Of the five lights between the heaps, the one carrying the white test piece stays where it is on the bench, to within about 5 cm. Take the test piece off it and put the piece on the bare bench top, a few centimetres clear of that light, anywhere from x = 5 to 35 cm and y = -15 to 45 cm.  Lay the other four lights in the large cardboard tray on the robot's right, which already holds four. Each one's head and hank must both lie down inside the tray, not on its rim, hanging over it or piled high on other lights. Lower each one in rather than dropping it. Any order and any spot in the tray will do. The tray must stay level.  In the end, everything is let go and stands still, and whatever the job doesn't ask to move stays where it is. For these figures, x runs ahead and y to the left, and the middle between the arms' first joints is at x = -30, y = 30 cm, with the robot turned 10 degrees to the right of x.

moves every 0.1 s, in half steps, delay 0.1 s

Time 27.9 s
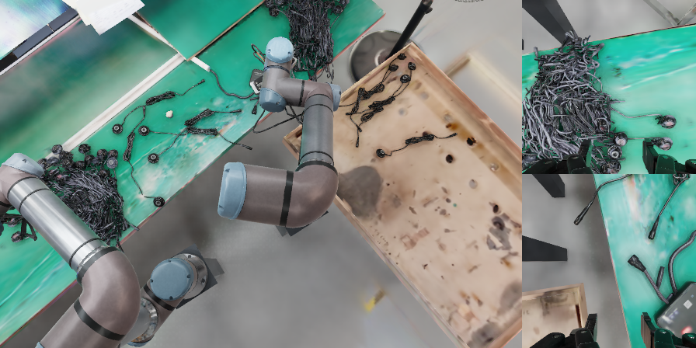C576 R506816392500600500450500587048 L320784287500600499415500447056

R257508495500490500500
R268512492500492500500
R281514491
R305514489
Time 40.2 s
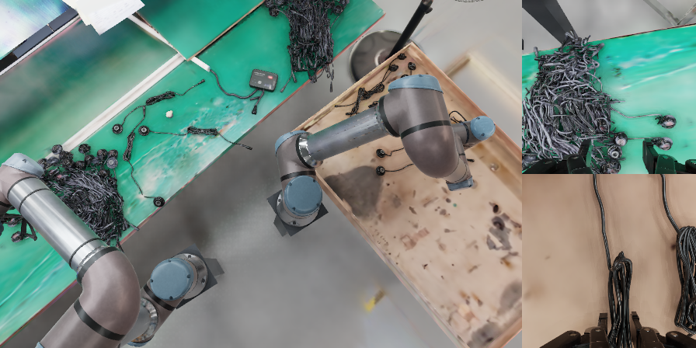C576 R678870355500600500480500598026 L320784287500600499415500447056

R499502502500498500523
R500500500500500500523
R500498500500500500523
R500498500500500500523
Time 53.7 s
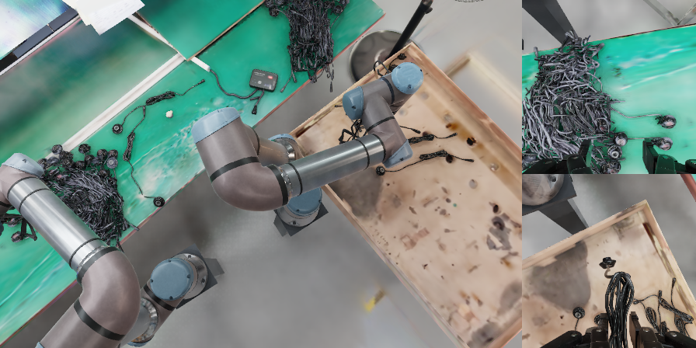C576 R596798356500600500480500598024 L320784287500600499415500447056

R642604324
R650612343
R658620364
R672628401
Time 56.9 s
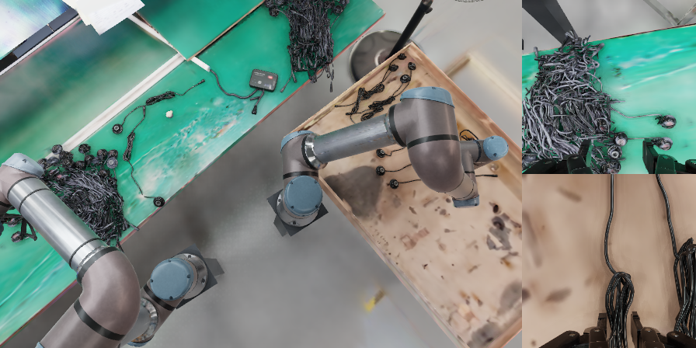C576 R686870338499600500479500598044 L320784287500600499415500447056

R500464500
R497436501
R493414503
R479386508
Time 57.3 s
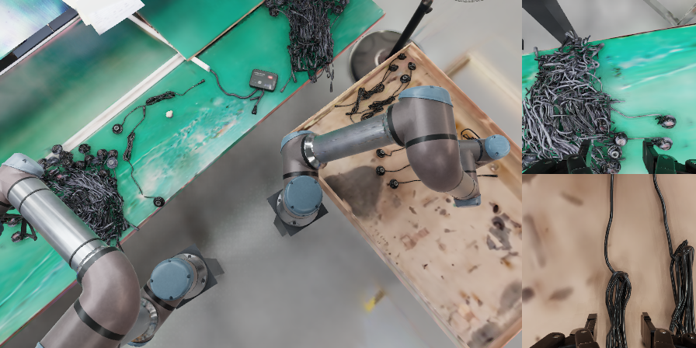C576 R686865338499600500479500598048 L320784287500600499415500447056

R466366514
R427356528
R393352540
R354374556
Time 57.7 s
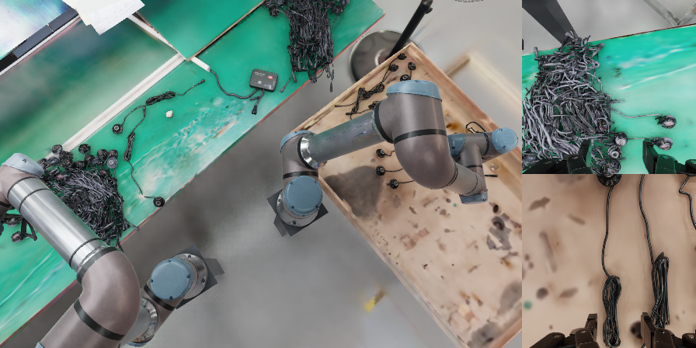C576 R680849340499600500479500598048 L320784287500600499415500447056

R323396568
R300420575500494500500
R288436579500488500500
R280446581500482500500
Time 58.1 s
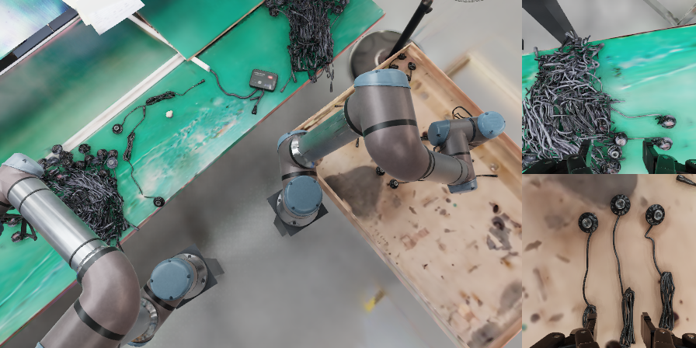C576 R659837349499600500478500598048 L320784287500600499415500447056

R277452582500478500500
R277454582500476500500
R275456581500474500500
R275456581500472500500
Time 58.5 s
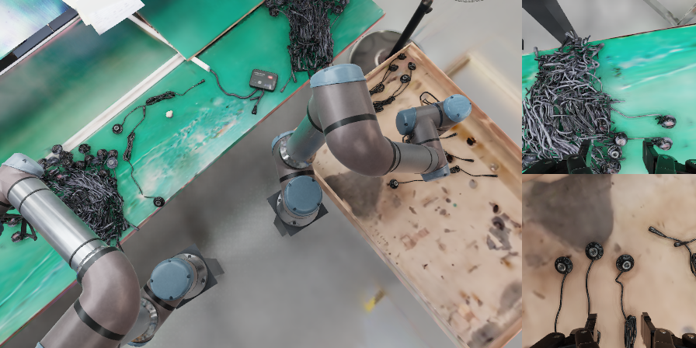C576 R632831359500600500469500595048 L320784287500600499415500447056

R275456581500470500500
R275456581500468500500
R275456581500466500500
R273458577500464500500
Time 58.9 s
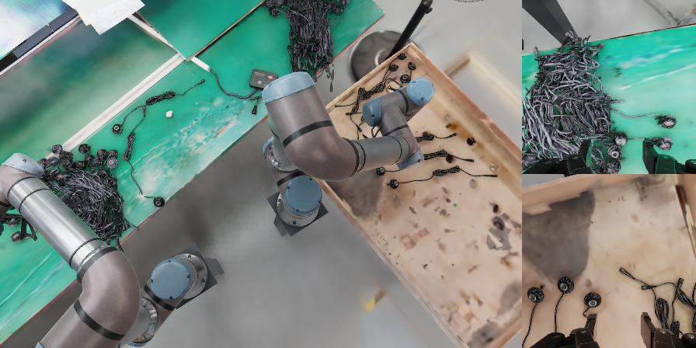C576 R605825369500600500457500590048 L320784287500600499415500447056

R272460574500464500500
R270462566500464500500
R268464562500462500500
R266466554500462500500
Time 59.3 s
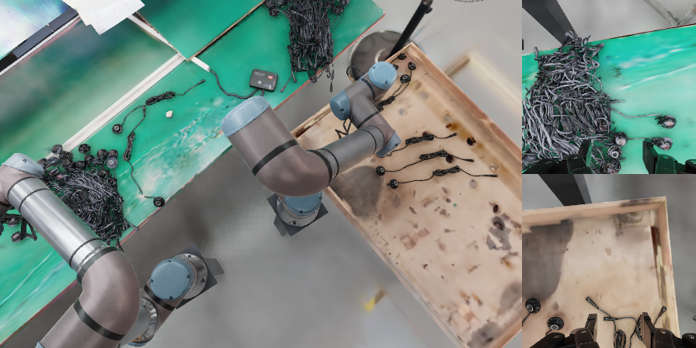C576 R578820378500600500444500583048 L320784287500600499415500447056

R263468548500460500500
R262472538500460500500
R260476532500460500500
R258480524500460500500
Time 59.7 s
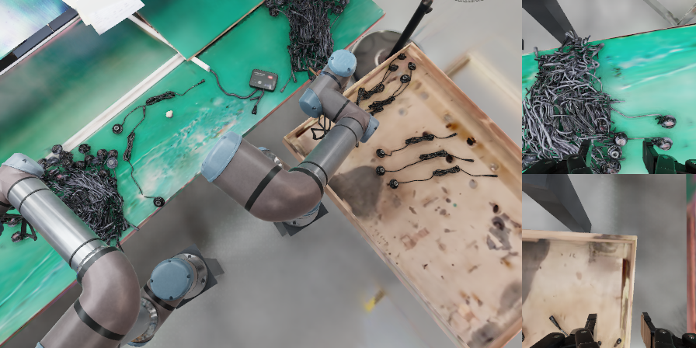C576 R549817384500600500431500572048 L320784287500600499415500447056

R258482517500460500500
R259482510500460500500
R258486505500462500500
R257490495500462500500
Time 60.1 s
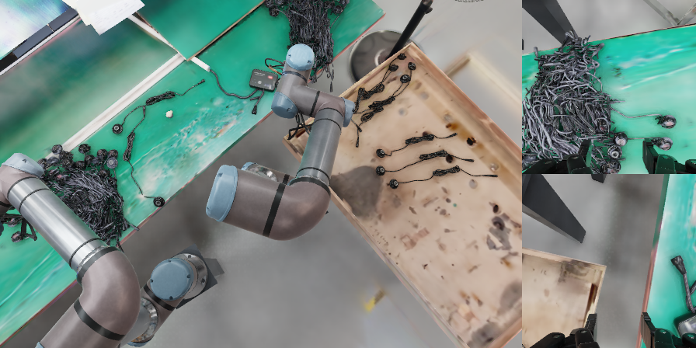C576 R520815386500600500420500560048 L320784287500600499415500447056

R257494488500462500500
R257498481502462501500
R258500474502462501500
R258504467502464501500
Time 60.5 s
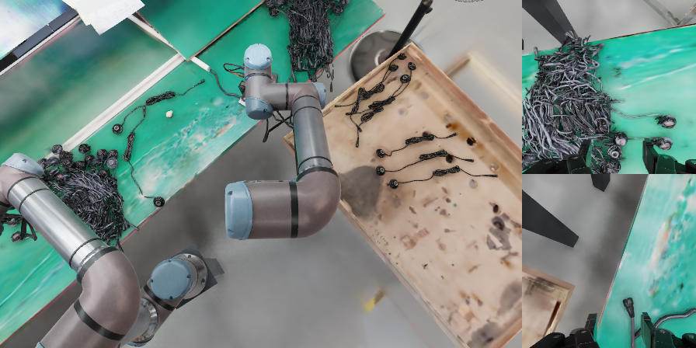C576 R491814385500600500411500546048 L320784287500600499415500447056

R258506463500464500500
R257508460501466498500
R257508457501468498500
R258510456501470498500
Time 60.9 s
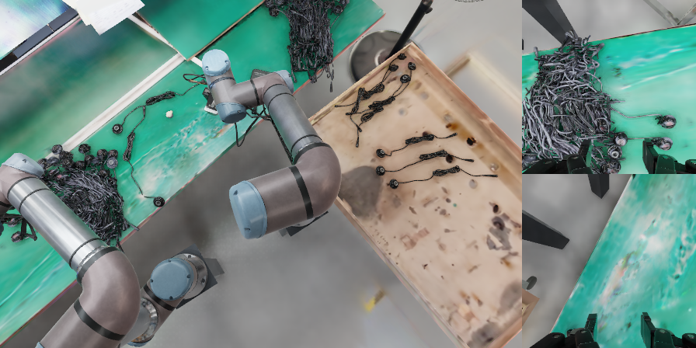C576 R462815381500600500406500533048 L320784287500600499415500447056

R258510456500470500500
R258510456500472500500
R258510456502474501500
R259512457502480501500
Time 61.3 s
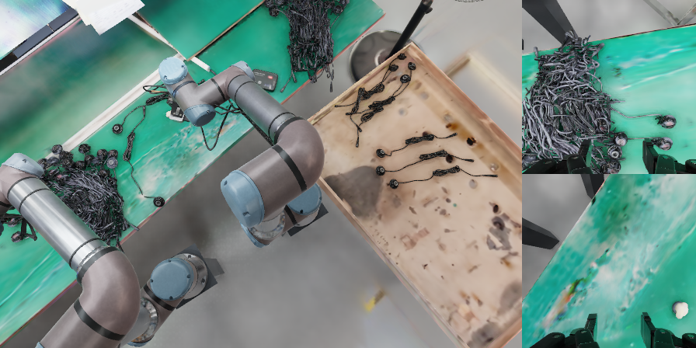C576 R433816376500600500402500521048 L320784287500600499415500447056

R261512455500484500500
R274512456500490500500
R286512459500494500500
R310510462
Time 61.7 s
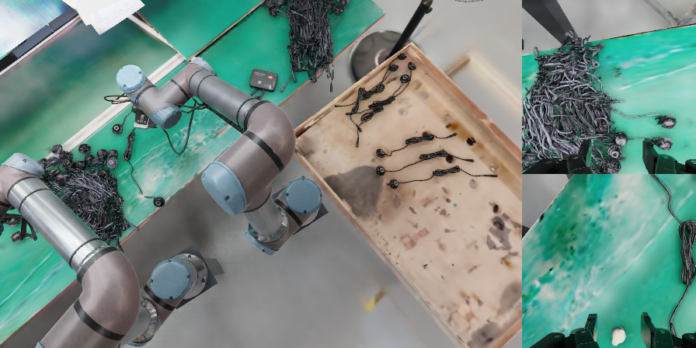C576 R405817371500600500401500515048 L320784287500600499415500447056

R330510467
R360508473
R382506478
R419504483
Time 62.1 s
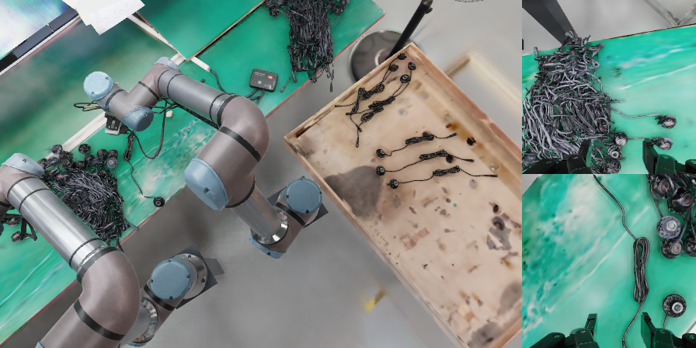C576 R386819367500600500401500514048 L320784287500600499415500447056

R448502489
R471502494
R485502498
R494502499
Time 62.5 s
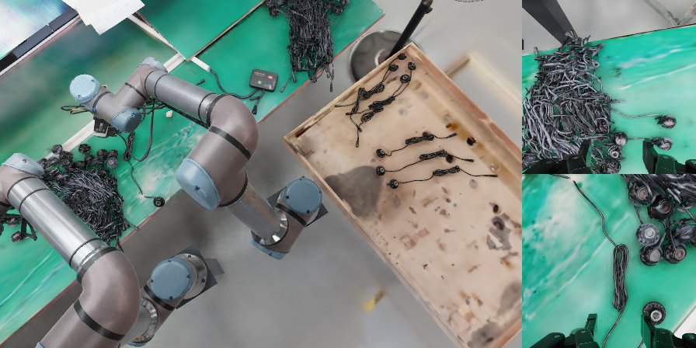C576 R380819366500600500401500514048 L320784287500600499415500447056

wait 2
R506500501
R506500501
R506500501
R503498502
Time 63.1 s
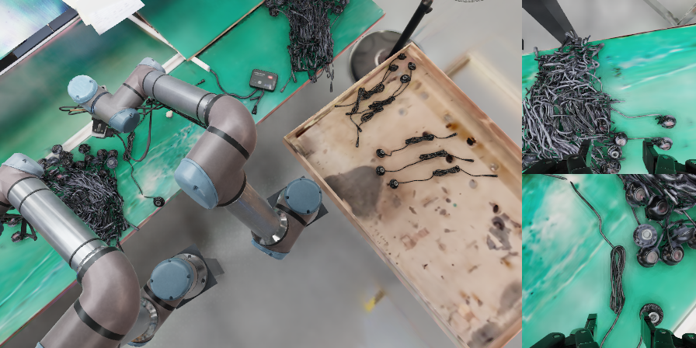C576 R379819366500600500401500514048 L320784287500600499415500447056

R502496501
hold
hold
hold
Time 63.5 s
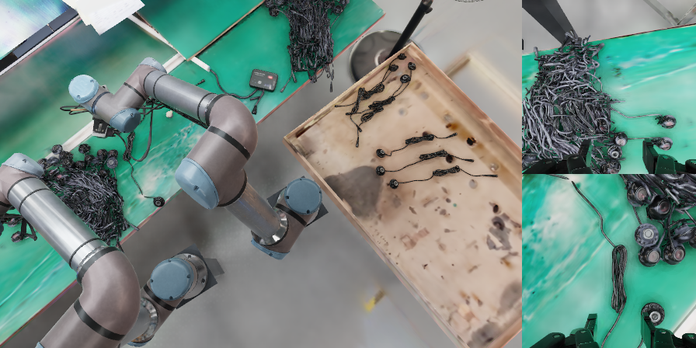C576 R380819366500600500401500514048 L320784287500600499415500447056

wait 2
R494516487
R491530473
R487552457
R485574444
R487592445
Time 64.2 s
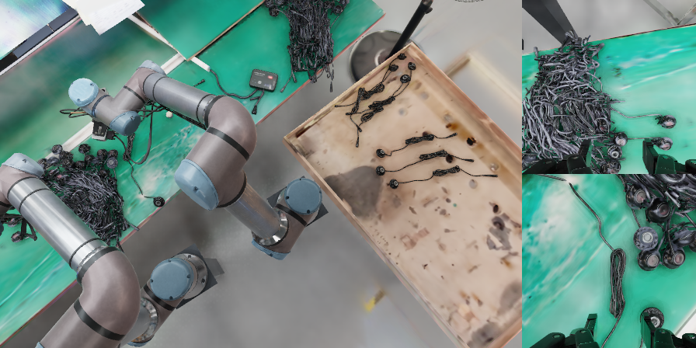C576 R378822363499600501401499514048 L320784287500600499415500447056

R488604451
R491604464
R496600476
R498586487
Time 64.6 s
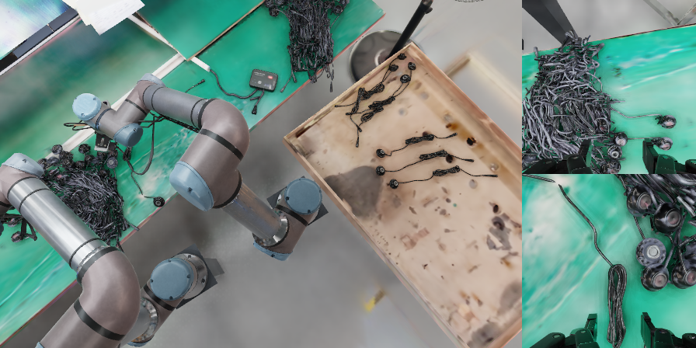C576 R377834358499600501401499514048 L320784287500600499415500447056

R500572493
R500550496
R502534497
R502520497
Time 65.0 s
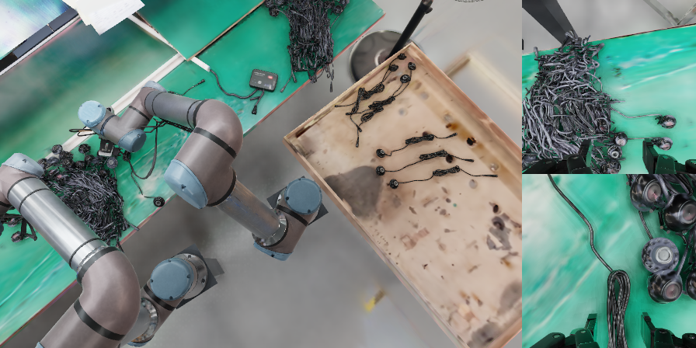C576 R377841357499600501401499514048 L320784287500600499415500447056

R501512498
R501508498
R501506498
R501506498
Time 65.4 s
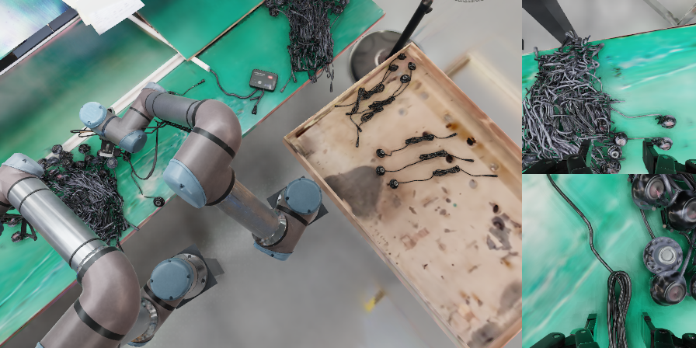C576 R377842357500600501401500514048 L320784287500600499415500447056

R501504498
hold
hold
R500500500498502499460
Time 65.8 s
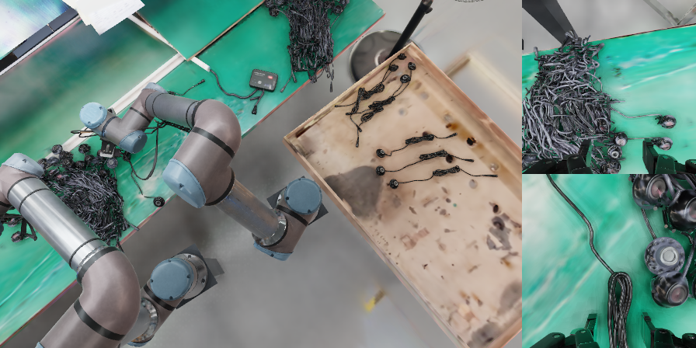C576 R377843357500600500401500514048 L320784287500600499415500447056

R500498500498502499460
R500498500498502499460
R499496502
R499480502500500500464
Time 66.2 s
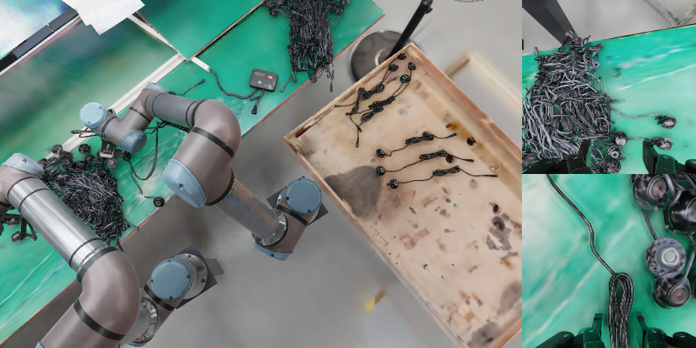C576 R377843356500600500401500515022 L320784287500600499415500447056

R499466502500500500478
R501438498500500500478
R501412498502500501478
R506382494
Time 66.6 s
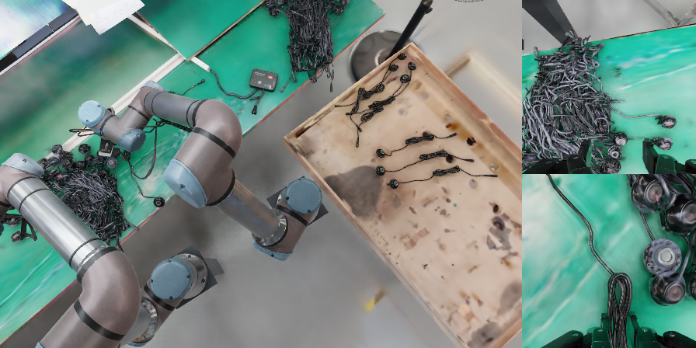C576 R377839356501600499401501515022 L320784287500600499415500447056

R509360489
R518336478
R527318467
R542310451
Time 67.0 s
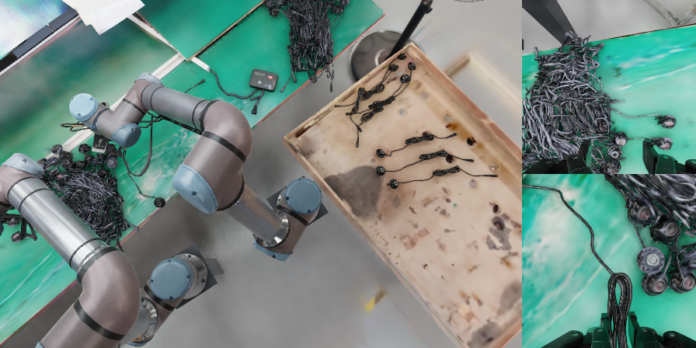C576 R378822355501600500401501515022 L320784287500600499415500447056

R555306437
R565312425
R572320417
R566334423
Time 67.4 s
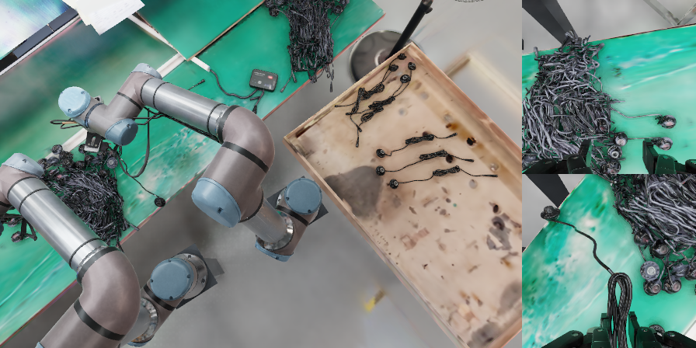C576 R385799347501600500401501515022 L320784287500600499415500447056

R559344430
R548364445
R539382456
R527416472
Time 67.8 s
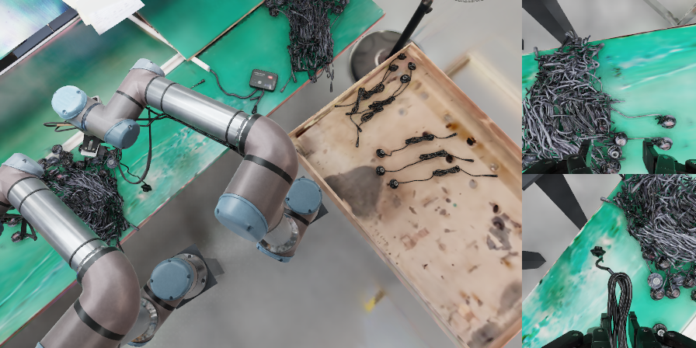C576 R391781339501600500401501515022 L320784287500600499415500447056

R516444482
R508468491
R505482496
R502490497
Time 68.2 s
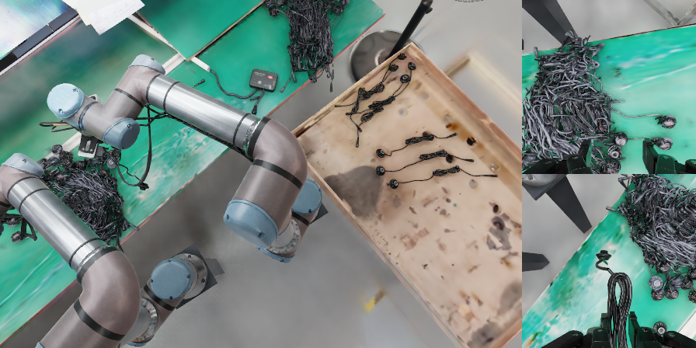C576 R393775337501600500401501515022 L320784287500600499415500447056

R501494498
hold
hold
hold
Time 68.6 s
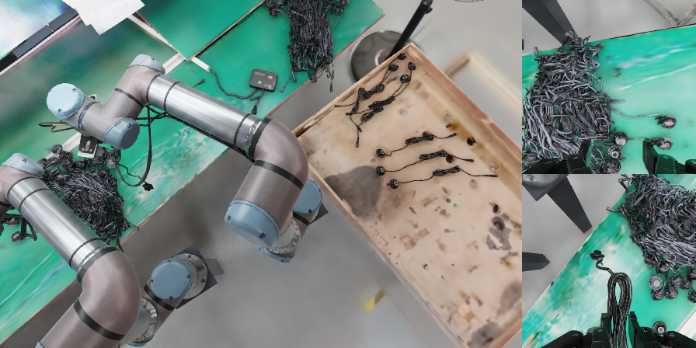C576 R394774337500600500401500515022 L320784287500600499415500447056

hold
R515502507
R529502513
R553502521
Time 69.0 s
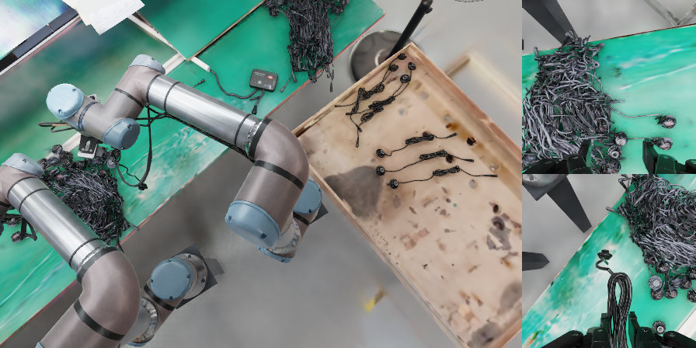C576 R394774337500600500401500515022 L320784287500600499415500447056

R570504527
R593504536
R609504540
R630504549498504499490
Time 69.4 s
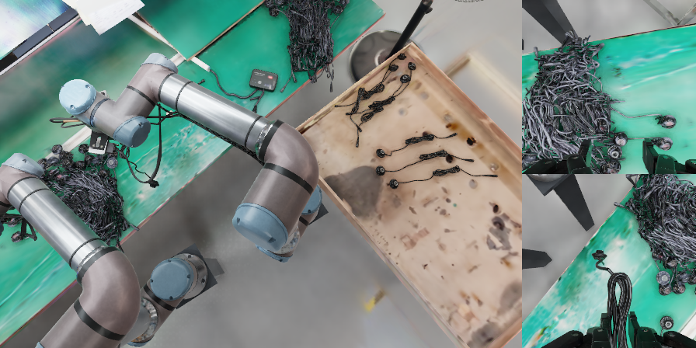C576 R403774341500600500401500515022 L320784287500600499415500447056

R645504553498510499490
R666504561500516500490
R682504566500522500490
R700504572500528500490
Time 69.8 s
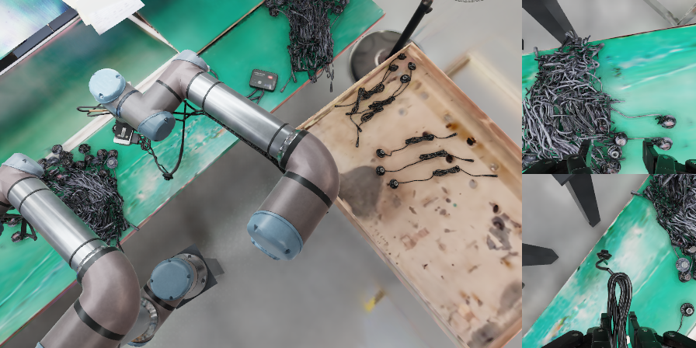C576 R421774348500600500402500519022 L320784287500600499415500447056

R712504575498532499490
R720506578498536499490
R724506578498538499490
R726506579498540499490
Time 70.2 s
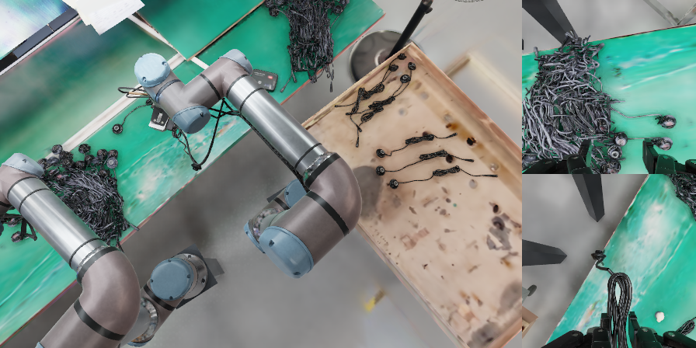C576 R446774358500600500405500533022 L320784287500600499415500447056

R726506579500542500490
R726506579500544500490
R726506579500546500490
R727506577499548502490
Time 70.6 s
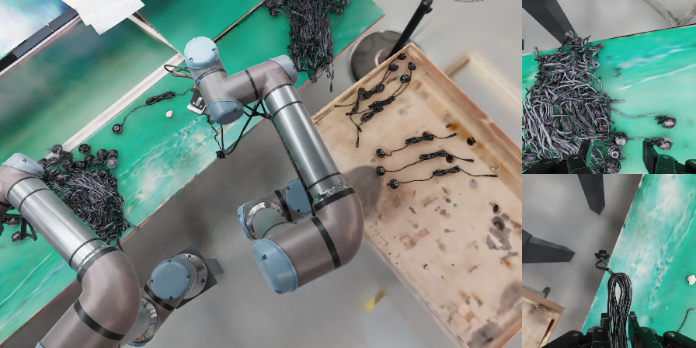C576 R474774368500600501413500549022 L320784287500600499415500447056

R726506575497548501490
R730508568497548501490
R730510560497548501490
R734514551499548502490
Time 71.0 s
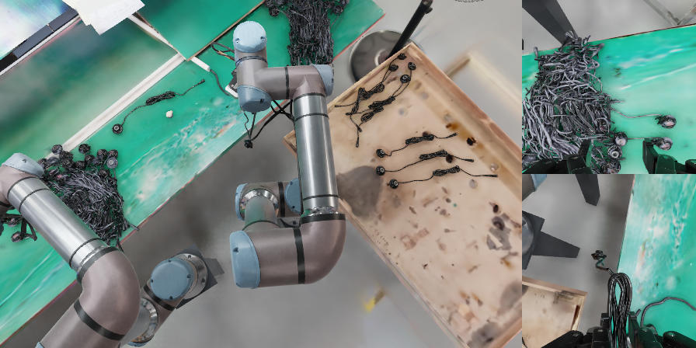C576 R501774378500600500424500565022 L320784287500600499415500447056

R734516542499550502490
R736522527499548502490
R738524514500548500490
R737532492500548500490
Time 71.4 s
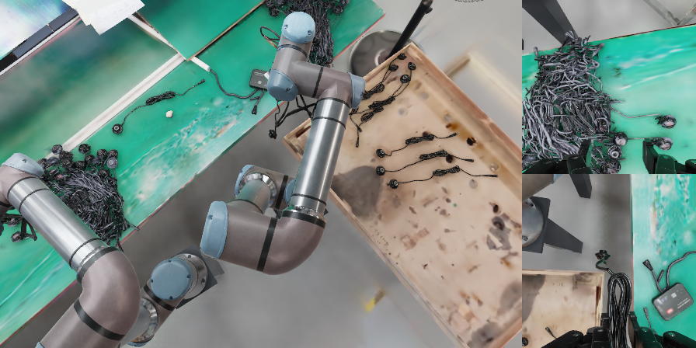C576 R529776383500600500439500579022 L320784287500600499415500447056

R735538475500546500490
R728546449499544502490
R722552427499542502490
R713558405499540502490
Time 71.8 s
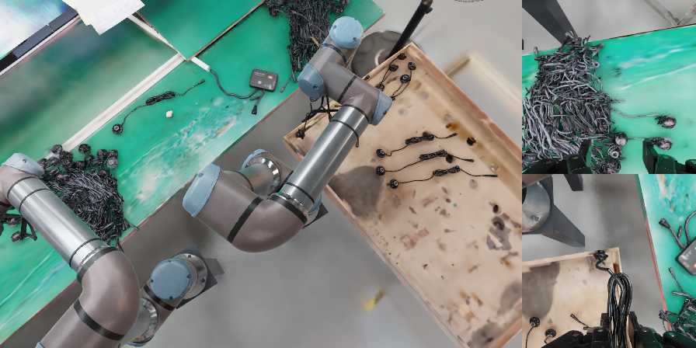C576 R558780380500600501455500589022 L320784287500600499415500447056

R704562388499540502490
R693564372499536502490
R686566360499534502490
R674568348500528500490
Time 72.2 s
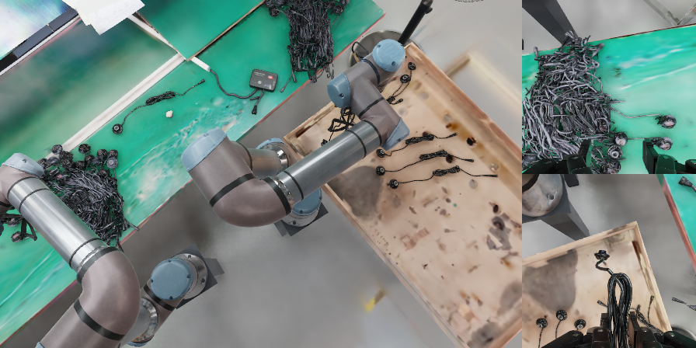C576 R582787367500600500470500595022 L320784287500600499415500447056

R668570340500522500490
R655572330500514500490
R647572320499508502490
R640574316
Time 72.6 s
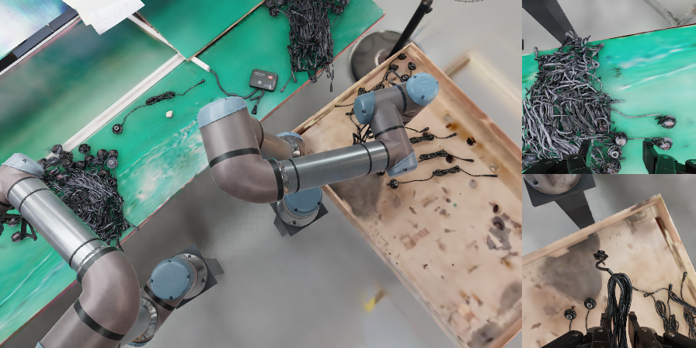C576 R603795348500600500478500598022 L320784287500600499415500447056

R635576313
R640582323
R648590335
R662600365
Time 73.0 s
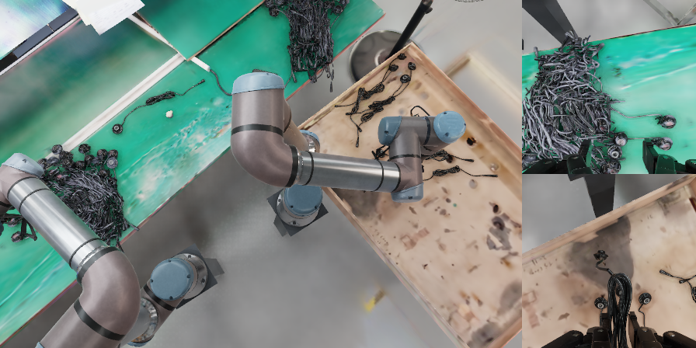C576 R620804326500600500479500598022 L320784287500600499415500447056

R677608390
R689616428
R696622458
R699626488
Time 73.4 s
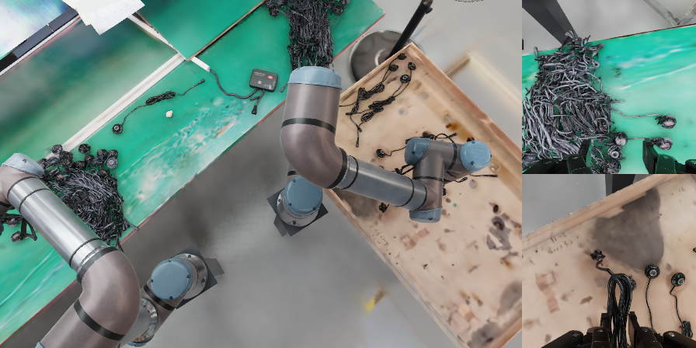C576 R642816314500600500479500598022 L320784287500600499415500447056

R702628511
R702628527
R701628536
R690628538
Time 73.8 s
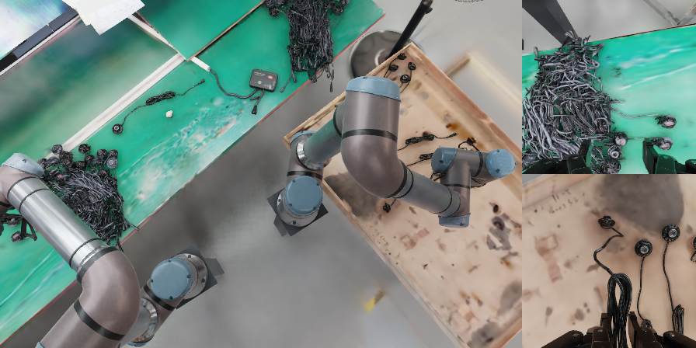C576 R666831315500600500479500598022 L320784287500600499415500447056

R678628538
R651632533
R629634530
R598632524
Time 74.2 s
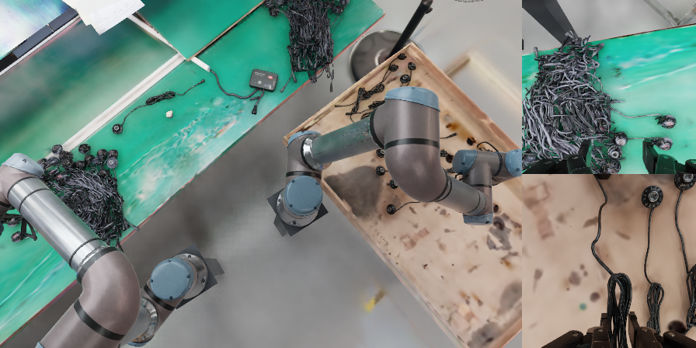C576 R687846319500600500479500598022 L320784287500600499415500447056

R574630517
R551618512
R534608509
R522590506
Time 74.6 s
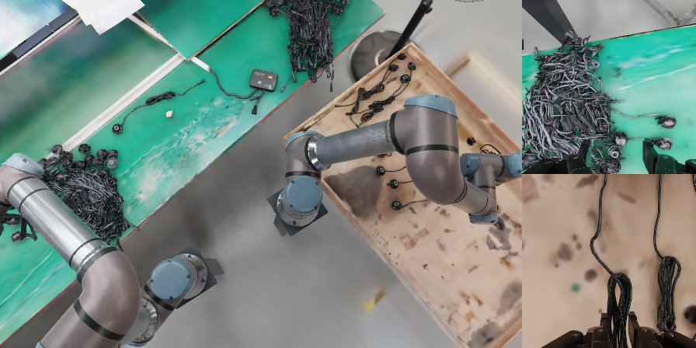C576 R696860321500600500479500598022 L320784287500600499415500447056

R514576504
R506554501
R503536502
R499522502
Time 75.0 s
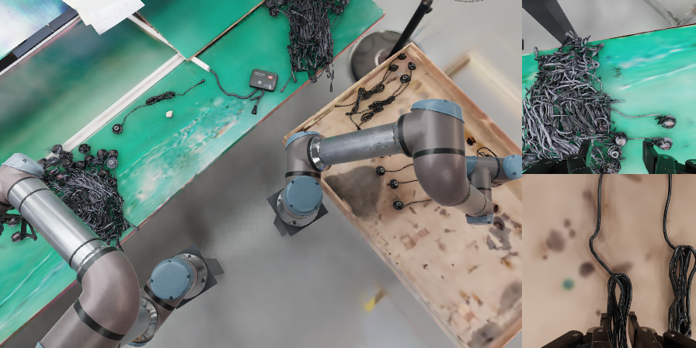C576 R698868322500600500479500598022 L320784287500600499415500447056

R499512502
R499508502
R499506502
R499506502
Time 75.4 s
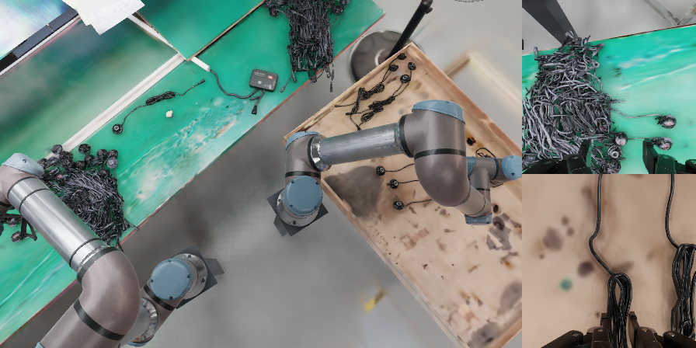C576 R698869322500600500479500598022 L320784287500600499415500447056

hold
hold
hold
hold
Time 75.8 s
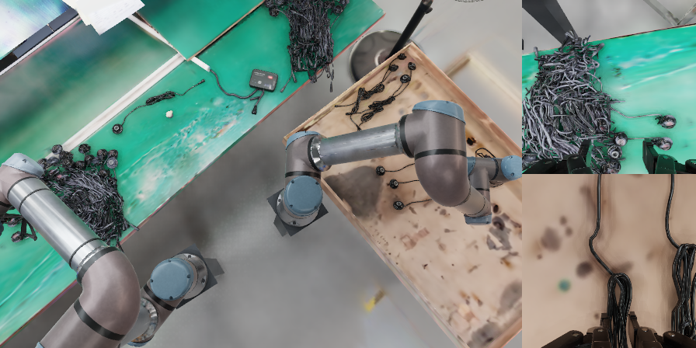C576 R697870322499600500479500598022 L320784287500600499415500447056

R500498500500500500526
R501496498500500500526
R501496498500500500526
R501496498500500500526
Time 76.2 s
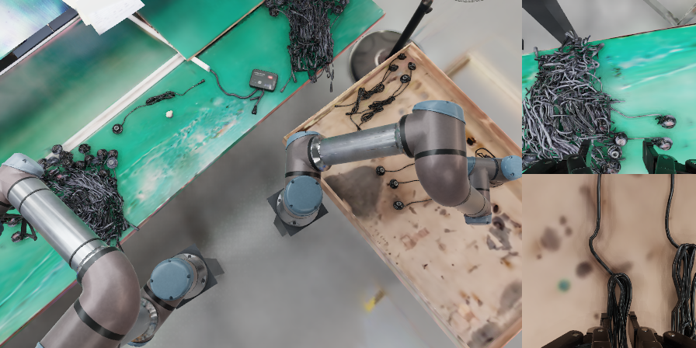C576 R697870322499600500479500598026 L320784287500600499415500447056

R498482499500500500521
R498466499501500498505
R501440498
R498420499
